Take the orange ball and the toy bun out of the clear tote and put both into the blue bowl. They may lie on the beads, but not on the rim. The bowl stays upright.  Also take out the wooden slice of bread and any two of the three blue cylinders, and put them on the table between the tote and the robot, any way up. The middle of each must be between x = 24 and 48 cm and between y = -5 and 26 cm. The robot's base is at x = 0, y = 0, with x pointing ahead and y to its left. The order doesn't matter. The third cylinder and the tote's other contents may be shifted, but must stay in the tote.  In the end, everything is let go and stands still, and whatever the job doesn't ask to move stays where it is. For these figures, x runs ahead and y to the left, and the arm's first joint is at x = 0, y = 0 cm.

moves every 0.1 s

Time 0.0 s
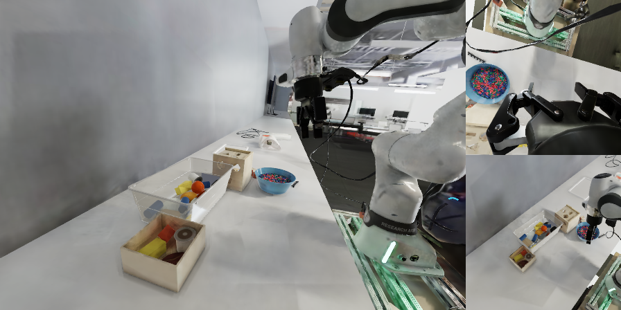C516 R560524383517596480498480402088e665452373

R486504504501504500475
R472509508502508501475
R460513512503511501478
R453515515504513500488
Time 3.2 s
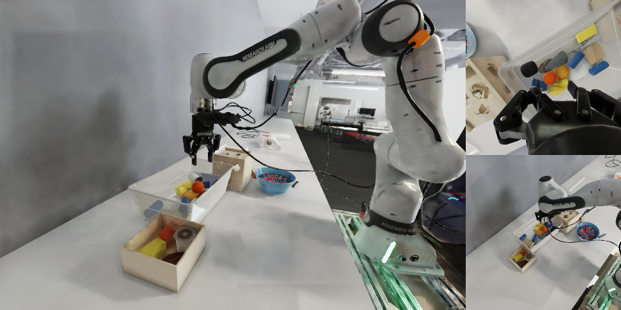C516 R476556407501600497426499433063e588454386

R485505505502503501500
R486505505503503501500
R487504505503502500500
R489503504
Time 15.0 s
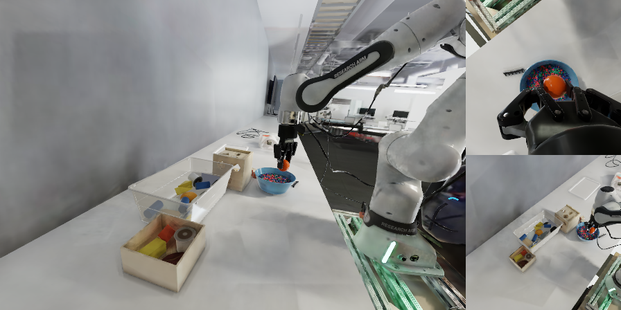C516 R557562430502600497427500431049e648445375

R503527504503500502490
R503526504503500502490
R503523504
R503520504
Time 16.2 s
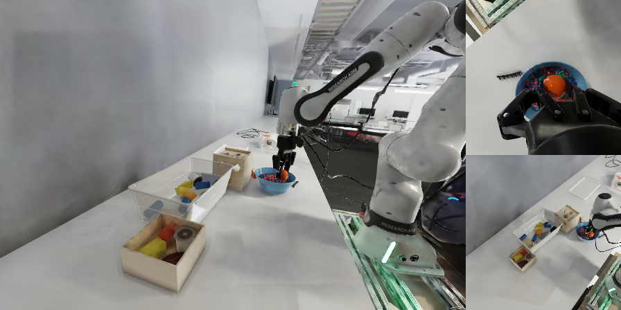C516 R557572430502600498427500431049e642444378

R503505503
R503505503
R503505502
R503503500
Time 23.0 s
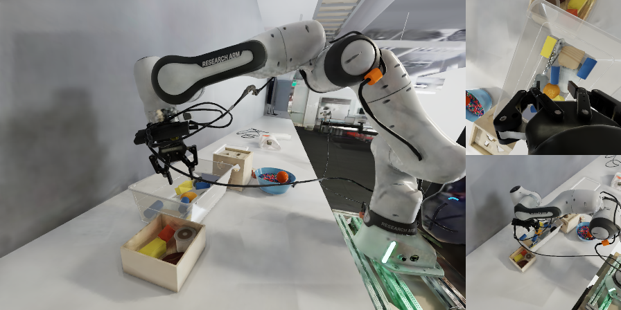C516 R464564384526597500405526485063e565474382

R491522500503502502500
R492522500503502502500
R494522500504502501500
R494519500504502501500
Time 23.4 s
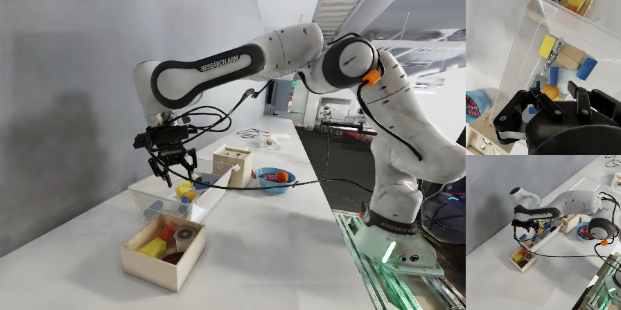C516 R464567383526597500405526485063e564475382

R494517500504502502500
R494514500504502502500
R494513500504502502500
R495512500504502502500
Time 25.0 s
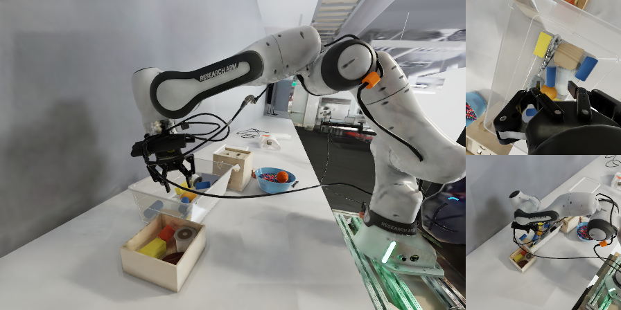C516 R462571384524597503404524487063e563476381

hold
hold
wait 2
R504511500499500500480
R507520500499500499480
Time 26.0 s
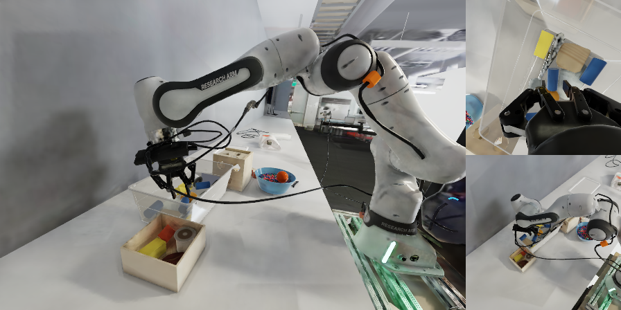C516 R464577383525597503404525487043e563476381

R504521500
R504519501
R504518501
R503517501
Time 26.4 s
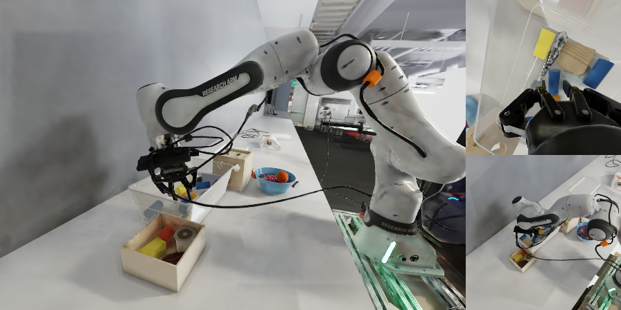C516 R466580384525597503404525487043e563476382

R503517500
R503517500
R502515500
R501512500
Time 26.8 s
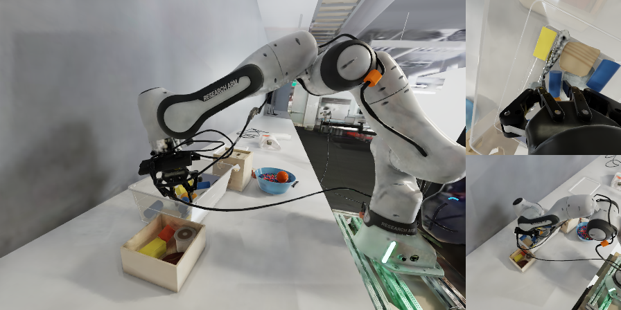C516 R466583384525597503404525487043e563476382

R500509500
R500508500
R499507500
R500507500
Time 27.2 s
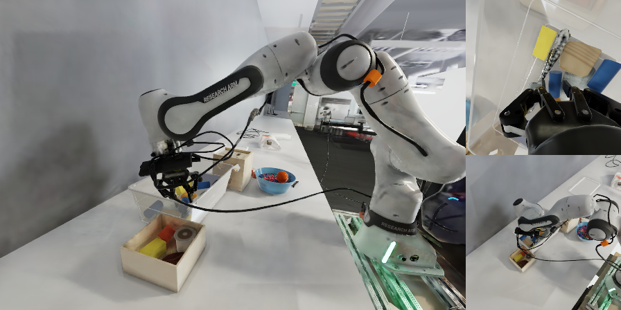C516 R466584384525597503404525487043e563476382

R500505500
R500503499
hold
hold
R500500498
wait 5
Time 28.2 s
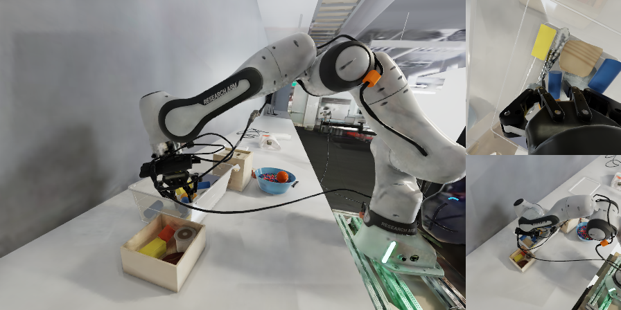C516 R466585384524597503404524487043e563477382

R500500499500500500460
R500500499500500500460
R500500499500500500461
R500500499500500500471
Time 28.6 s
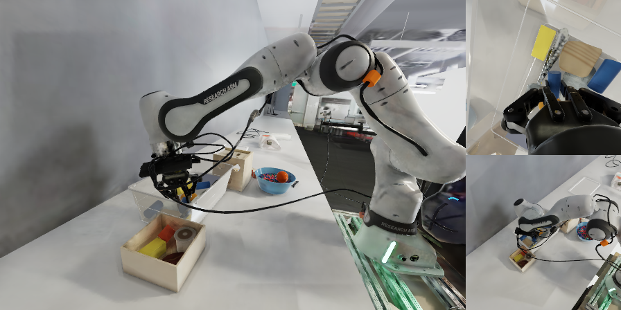C516 R466585384524597502404524487028e563477382

R500500500500500500473
R500500500500500500473
R500500500500500500473
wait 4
R495478500
R490456499
R485435499
R483420499
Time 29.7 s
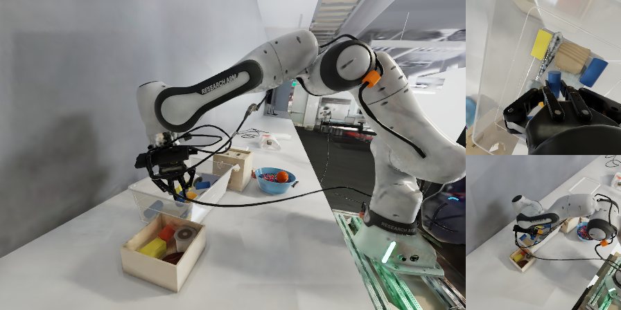C516 R463576383523597502404523487028e563476382

R483414498
R482415498
R487441498
R491466499
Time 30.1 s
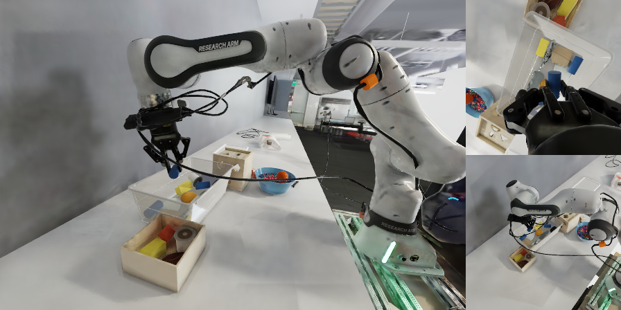C516 R459553382522597501403522487028e563476381

R495489500
R497500501501500497490
R498502502501500497490
R497498502
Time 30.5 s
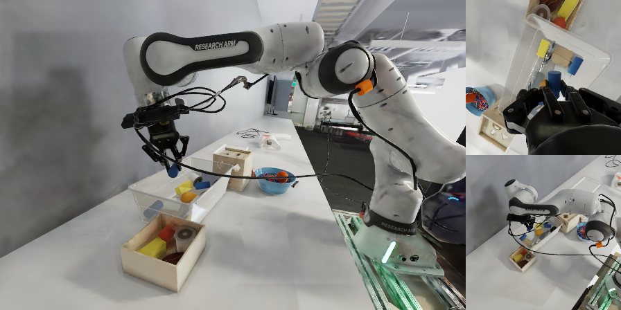C516 R459554382525597501404525487028e561478381

R496493502
R497490502
R499491501
R500495501
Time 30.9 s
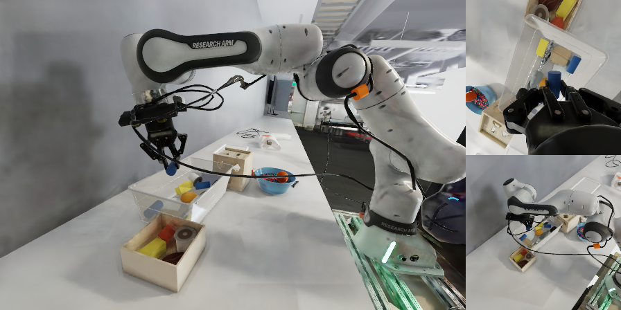C516 R458552382525597502404525487028e560480380

R502499501
R503501501
R503501501
R503501500
R503501500
R517501503
R532500505
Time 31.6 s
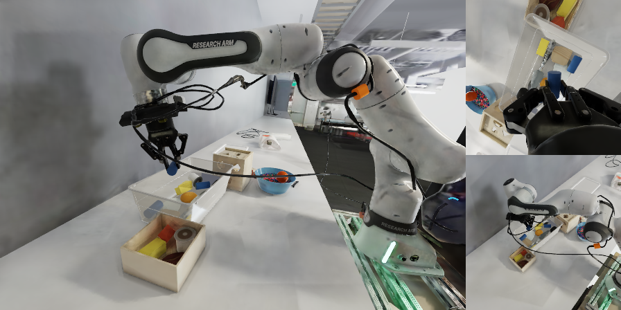C516 R459553383526597502404526487028e561479380

R542499507
R550495508
R556494508
R556495507
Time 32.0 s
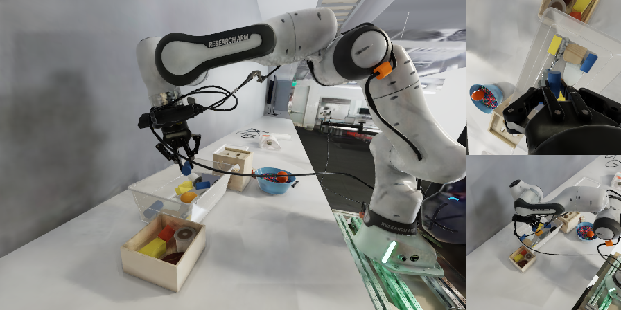C516 R470552386527596503405527487028e570468381

R558496507
R558498506499500503490
R556499505499500503490
R556499505499500503490
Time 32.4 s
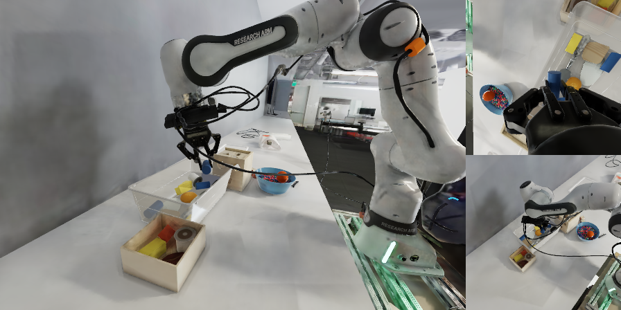C516 R485552389528596503405528487028e583457381

R555499505499500504490
R553498505499500504490
R553499505499500504490
R553500505499499504490
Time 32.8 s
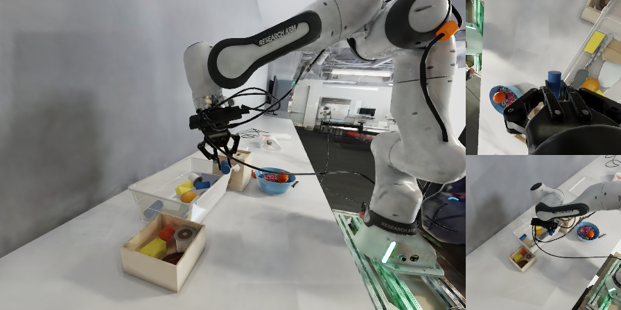C516 R499552391528596503405528487028e595450380

R550501505500499504490
R548508505500500504490
R547514505500500505490
R543517505500500505490
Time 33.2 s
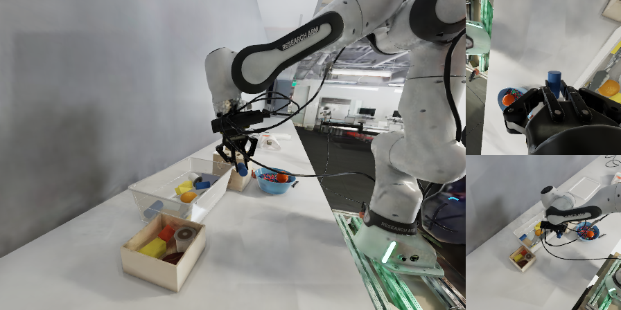C516 R513554393528596503405528487028e606446380

R538526505500499504490
R532532505500499504490
R526536504500499504490
R519541504500499504490
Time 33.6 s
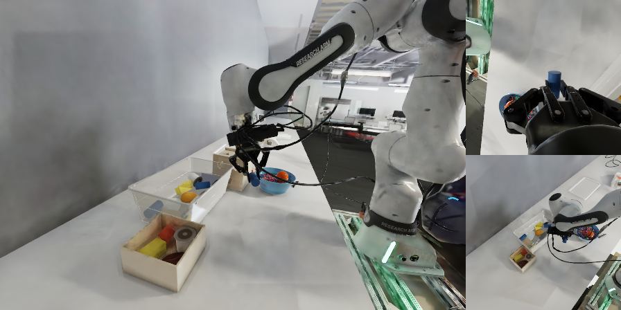C516 R523564394527596502405527487028e612445379

R513542503501499504490
R509540503501499503490
R503530503501499503490
R500528504
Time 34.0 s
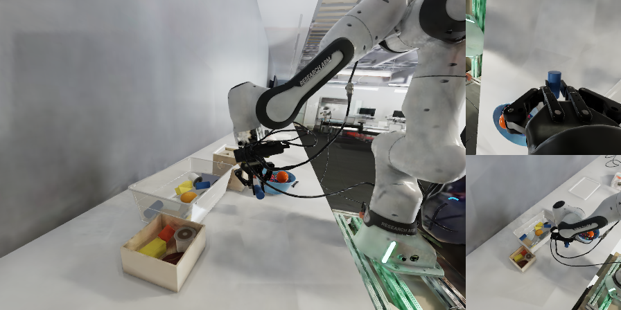C516 R528574394527596501404527487028e611445380

R497525505501500503490
R497523505
R496521505
R496518505
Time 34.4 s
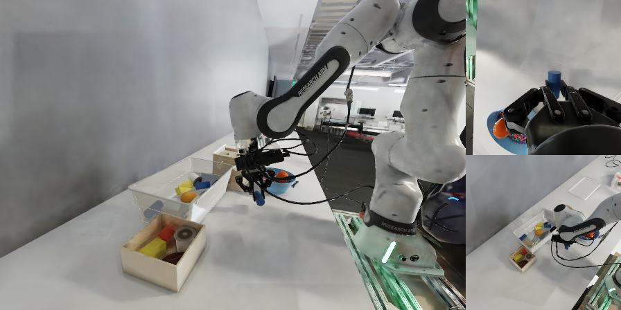C516 R529580394526597501404526487028e608446380

R495516504
R495514504
R495513504
R495513504
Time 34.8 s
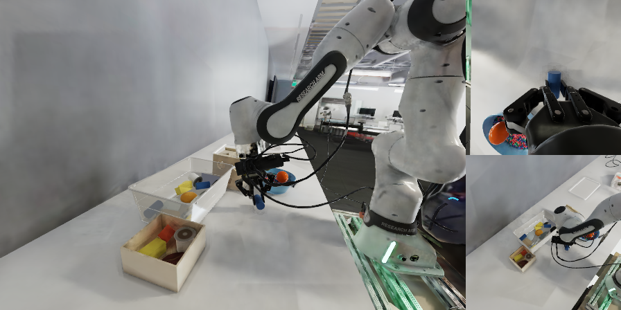C516 R529584394526597501404526487028e606446381

R495512504
R495509504
R495506505
R494504505502499502490
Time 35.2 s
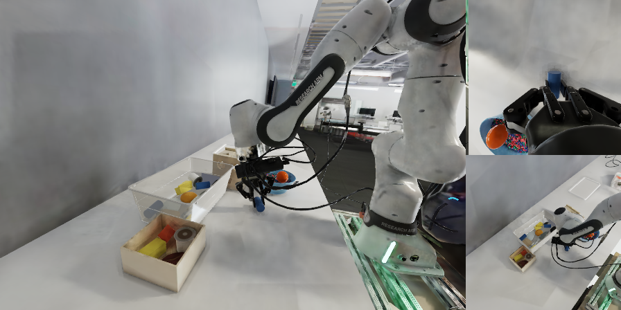C516 R529586394526597501404526487028e605447381

R494503505502499502490
R494503504502499502490
R494503504502499502490
R495503503
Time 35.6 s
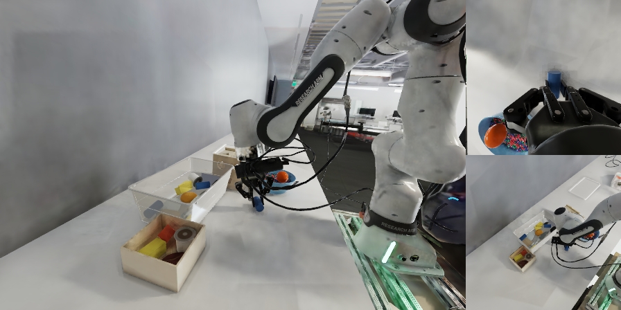C516 R528586395525597502404525487028e605447381

R497502502
R498501500
hold
hold
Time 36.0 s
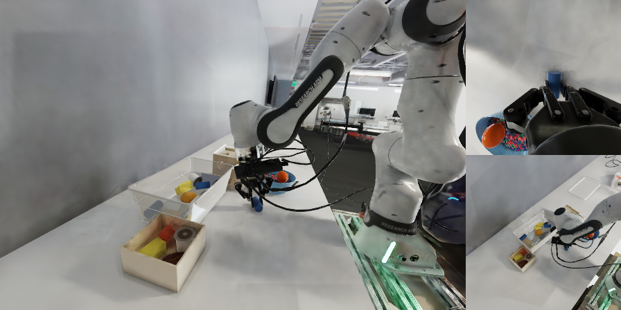C516 R528587396524597502404525487028e604447381

hold
hold
hold
hold
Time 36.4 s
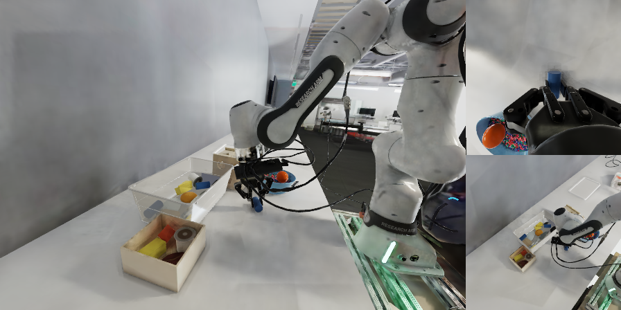C516 R528587395524597503404525487028e604447381

R500500500500500500540
R500500500500500500540
R500500500500500500540
R500500500500500500538
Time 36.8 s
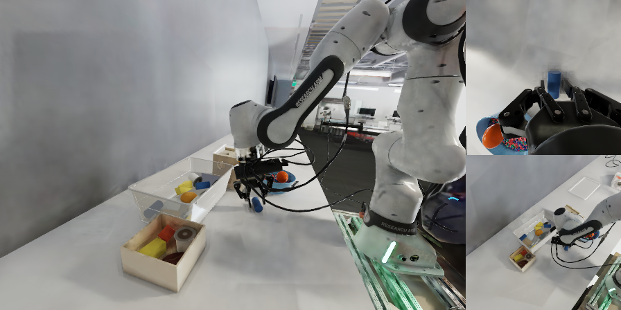C516 R528587395524597503404525487051e604447381

R500500500500500500528
R500500500500500500519
R500500500500500500509
hold
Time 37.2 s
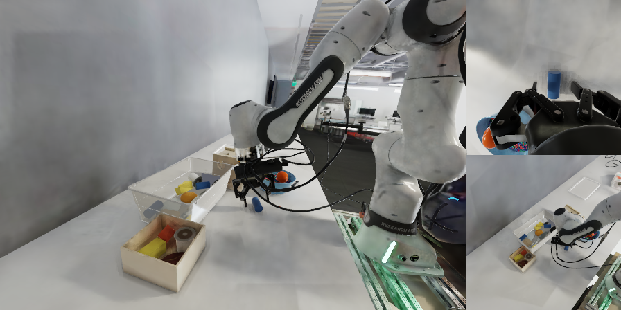C516 R528586395524597503404524487075e605447381

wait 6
R500478500500498500500
R500456500500496501500
R500440500498488502500
R502430499497481502500
R501430498496475503500
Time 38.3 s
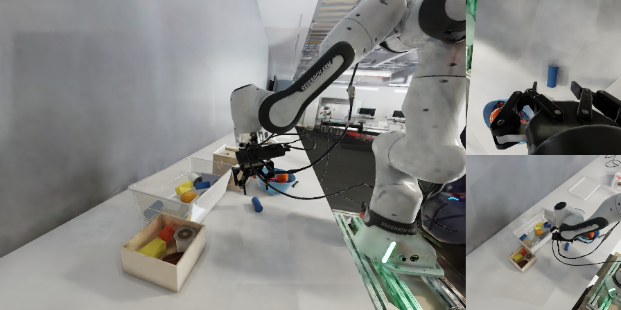C516 R526573396521598504405522477075e612445380

R499433498496473503500
R487443498495471502500
R476452499495471502500
R465468500495472501500
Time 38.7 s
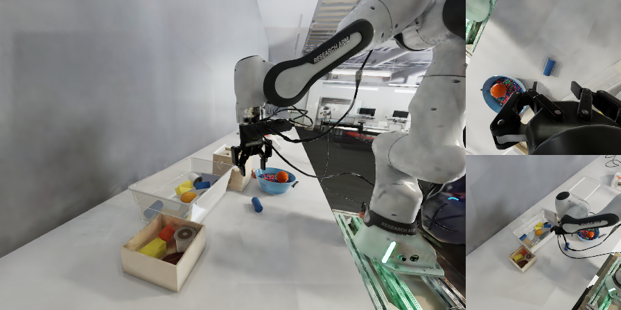C516 R521556397514599506413515452075e620443378

R458481501495473500500
R465492500496478499500
R461500501496479498500
R457503501496478499500
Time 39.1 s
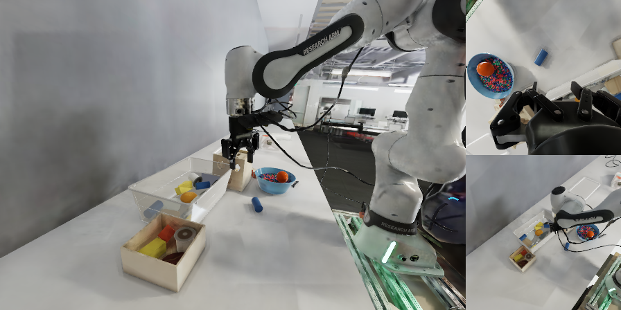C516 R510553397510599507426512434075e615444379

R461502501496481499500
R456502502496480500500
R452502502496478501500
R458502501496481501500
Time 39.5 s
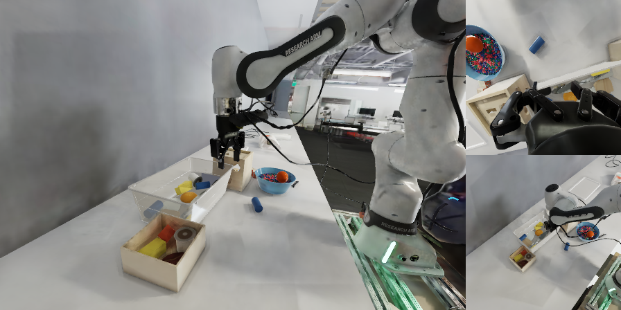C516 R499553399508599507439510421075e606446380

R455502500495480502500
R451503500495478502500
R457502499495481502500
R454503499495480502500
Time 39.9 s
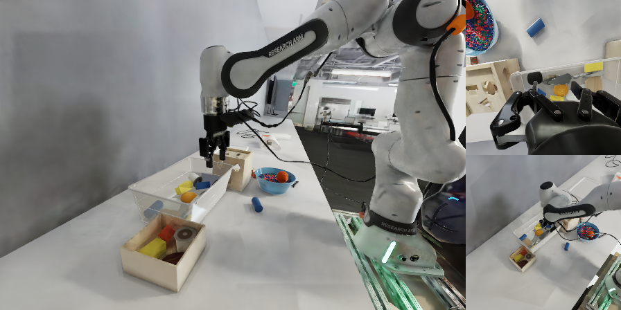C516 R488553400505600506455508411075e598449381

R451505499494479502500
R456504499495481502500
R455512500495480502500
R457518500495479502500
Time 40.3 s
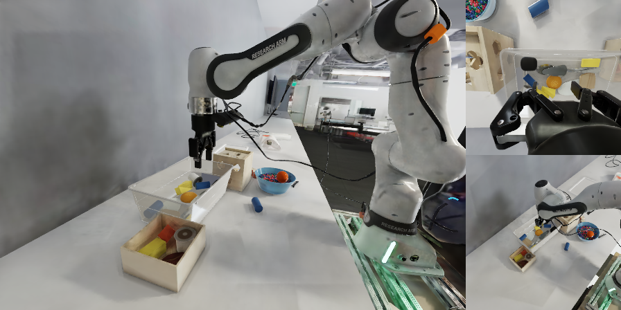C516 R478555400502600504472505404075e590453383

R462519500495482502500
R470523499495487502500
R478524498496492501500
R484522496496495501500
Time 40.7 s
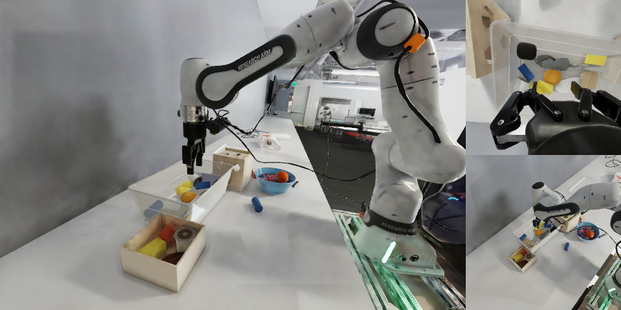C516 R471562401501600503483503402075e583457384

R487519495496497501500
R489515495497497501500
R490511495497498501500
R491509495497498501500
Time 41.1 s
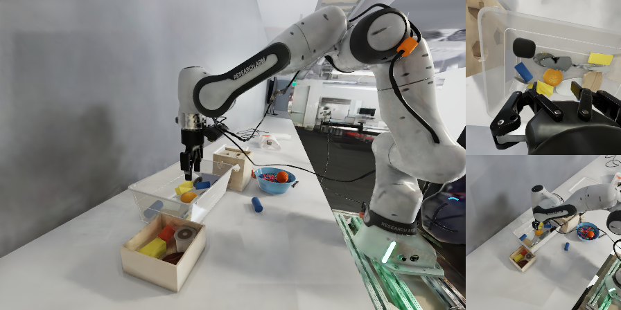C516 R470567401501600502484503401075e580459385

R491508495497498501500
R492509495497498501500
R492509495497498501500
R492507495497498501500
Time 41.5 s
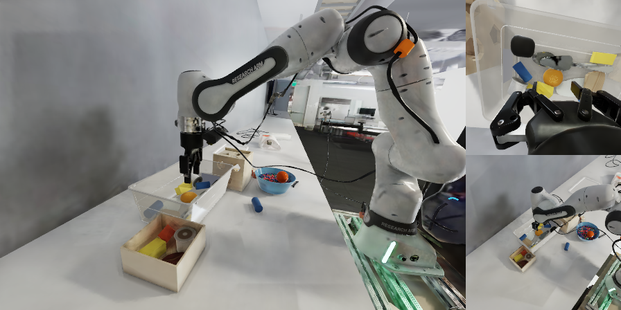C516 R469570401501600502484503401075e579460385

R493504496497498500500
R493501496497498500500
R494500496497498501500
R495499495497498501500
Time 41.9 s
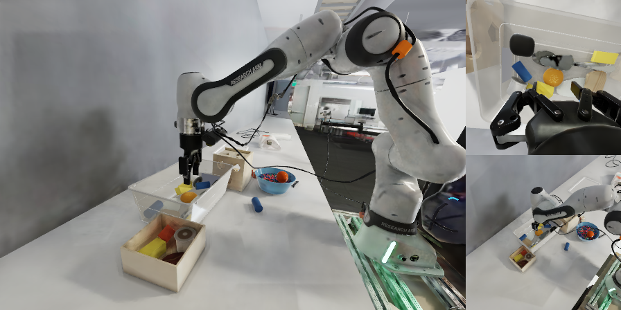C516 R468571401501600502484502401075e578461385

R495499495497498500500
R496499496
R497500497
hold
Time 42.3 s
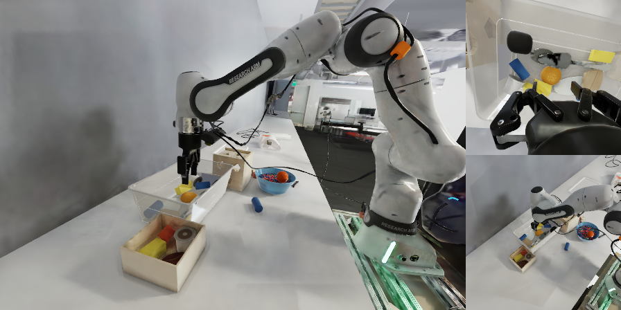C516 R467570400500600500485500401075e578461385

hold
hold
R502499500
R502499500
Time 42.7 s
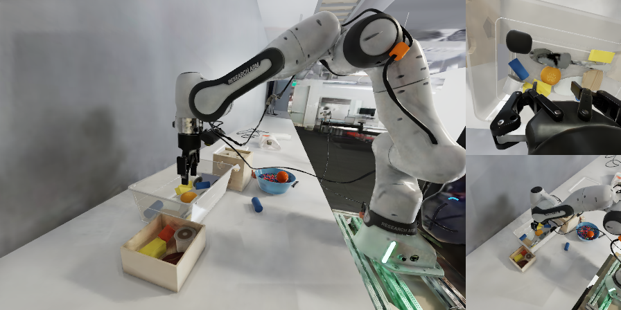C516 R467571400501600500486500401075e577461385

R502499500
hold
hold
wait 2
R501511500500506500500
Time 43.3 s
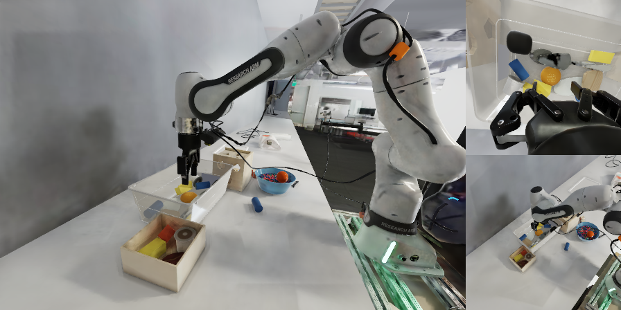C516 R467571400501600500485500401075e577462385

R501523500500512500500
R500532500501517501500
R499535501501517501500
R499533501502516502500
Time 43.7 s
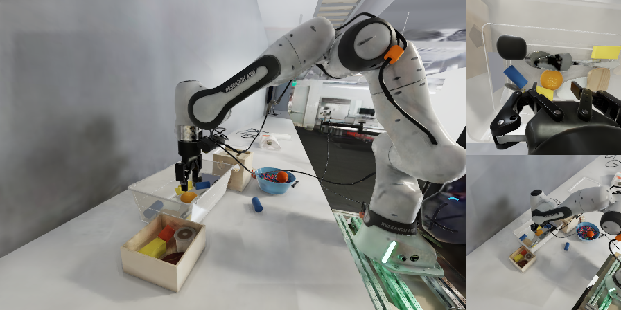C516 R467578400503600499473499404075e575464386

R499523501502511502500
R499517501502507502500
R498513500502504503500
R498512500502503503500
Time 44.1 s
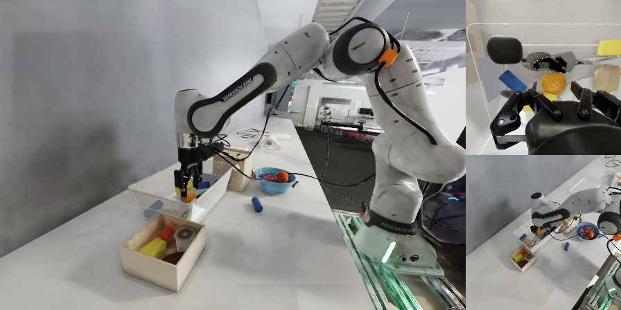C516 R467583400503600498468499405075e573466386

R499513500502503503500
R499513500502503502500
R500514500502503502500
R499513500502502502500
